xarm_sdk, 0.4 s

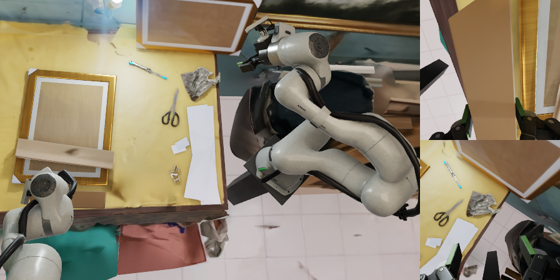R 347 -532 380, 46 0 -89, -1 -100 -1, 88. L 441 230 84, -1 -1 -100, 71 -71 0, 62. Camera 140 137 1513, 7 -30 -95, -69 -70 17
right.set_servo_cartesian([347.4, -532.1, 379.8, -179.3, -27.3, -1.0])
right.set_gripper_position(850)
left.set_servo_cartesian([441.0, 229.6, 84.0, -179.8, 0.6, 44.9])
left.set_gripper_position(604)

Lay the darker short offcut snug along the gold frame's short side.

left.set_servo_cartesian([441.3, 227.7, 30.1, -180.1, 0.1, 45.0])
left.set_gripper_position(218)
